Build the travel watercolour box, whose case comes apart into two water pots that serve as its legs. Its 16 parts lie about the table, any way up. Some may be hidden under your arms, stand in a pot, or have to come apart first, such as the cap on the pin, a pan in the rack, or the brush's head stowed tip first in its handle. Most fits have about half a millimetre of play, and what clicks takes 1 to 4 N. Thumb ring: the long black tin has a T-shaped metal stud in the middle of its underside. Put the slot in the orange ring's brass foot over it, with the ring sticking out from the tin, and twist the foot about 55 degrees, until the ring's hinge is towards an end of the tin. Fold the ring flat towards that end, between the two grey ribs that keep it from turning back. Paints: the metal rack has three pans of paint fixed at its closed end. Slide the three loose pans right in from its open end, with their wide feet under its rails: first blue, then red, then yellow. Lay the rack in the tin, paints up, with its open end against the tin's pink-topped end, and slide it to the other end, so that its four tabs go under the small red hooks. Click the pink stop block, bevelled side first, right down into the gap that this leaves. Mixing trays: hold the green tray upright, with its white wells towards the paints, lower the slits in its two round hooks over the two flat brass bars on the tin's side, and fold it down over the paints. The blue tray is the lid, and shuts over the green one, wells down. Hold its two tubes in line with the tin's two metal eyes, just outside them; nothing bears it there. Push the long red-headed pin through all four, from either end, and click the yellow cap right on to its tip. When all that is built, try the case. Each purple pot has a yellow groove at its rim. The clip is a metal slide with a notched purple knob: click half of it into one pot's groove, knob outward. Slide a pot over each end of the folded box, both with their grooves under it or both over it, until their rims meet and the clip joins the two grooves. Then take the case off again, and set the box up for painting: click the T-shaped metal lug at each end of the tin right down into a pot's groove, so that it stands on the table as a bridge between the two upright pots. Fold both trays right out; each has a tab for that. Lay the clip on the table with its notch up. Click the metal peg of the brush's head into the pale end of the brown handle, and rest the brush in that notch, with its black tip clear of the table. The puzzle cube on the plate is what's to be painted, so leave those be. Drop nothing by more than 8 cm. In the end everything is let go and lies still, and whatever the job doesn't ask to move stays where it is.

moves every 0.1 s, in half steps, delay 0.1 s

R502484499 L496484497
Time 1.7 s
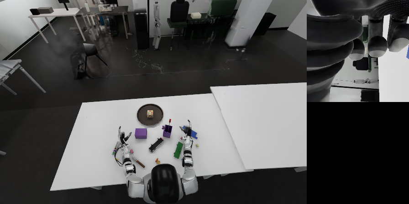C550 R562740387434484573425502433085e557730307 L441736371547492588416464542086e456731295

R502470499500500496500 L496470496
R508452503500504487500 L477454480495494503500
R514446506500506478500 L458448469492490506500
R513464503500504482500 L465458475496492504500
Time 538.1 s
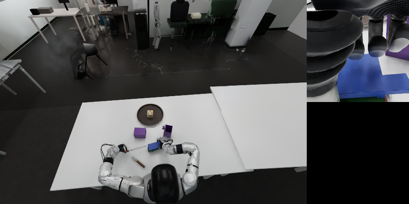C550 R508753347476596489524494403051e558702321 L443757335560575471479550584013e431698284

L504500503
L504500503
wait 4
L503498501
L503498501
L504498500
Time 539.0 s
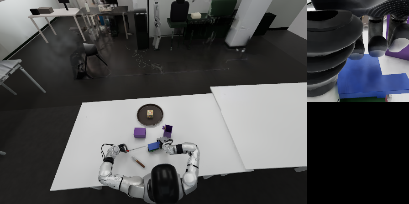C550 R508753347476596488524494403051e558702321 L444757336560574471480549585013e431698284

L504498500
L506496499
L504496500
hold
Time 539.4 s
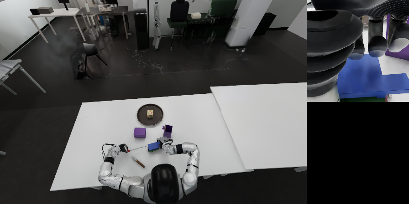C550 R508753347476596488524494403051e558702321 L445757335560574471480550585013e431698284

hold
L496498500
L496498500
hold
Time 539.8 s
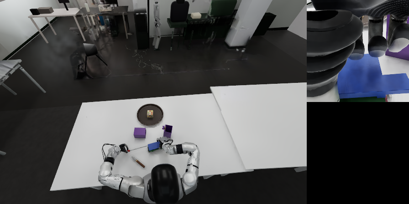C550 R508753347476596488524494403051e558702321 L445757335560574471480550584013e431698284

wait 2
L502498499
L504498500
L507498501
L508500503
L509500505
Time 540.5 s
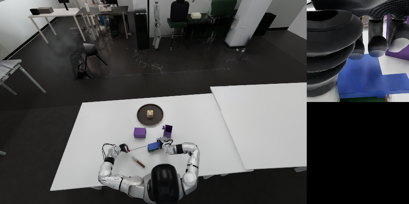C550 R508753347475596488524494403051e558702321 L446756335560574471480549585013e431698284

L511500504
L513500503
L515500504
L515500504
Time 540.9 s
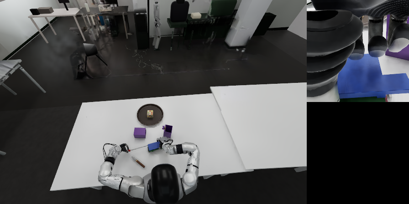C550 R508753347476596488524494403051e558702321 L446756336560575471479549584013e431698284

L516500505
L516500505
L517500507
L513498505
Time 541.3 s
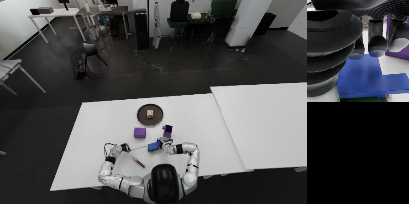C550 R508753347476596488524494403051e558702321 L448756336560575471479550584013e431698285

L509498505
L506498504
L506498504
L506498504
L505498502
L505498502
L505498502
hold
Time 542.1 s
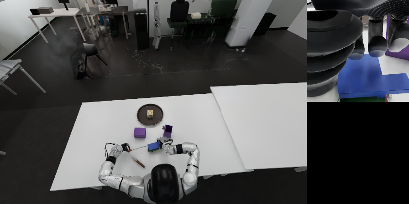C550 R508753347476596488524494403051e558702321 L449756336560575471479550584013e431698285

hold
L506500504
L511500504
L513500503
L513500503
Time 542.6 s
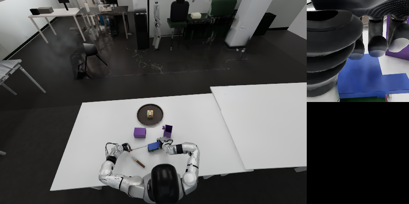C550 R508753347475596488524494403051e558702321 L450756337560574471479549584013e431698286

L513502505
L513502505
L511502504
L511502504
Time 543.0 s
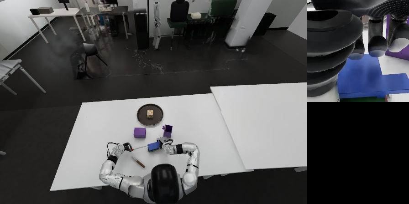C550 R508753347476596488524494403051e559702320 L452756338560574471479549584013e431698286

L513502505
L516502505
L513502505
R496500497 L513502503
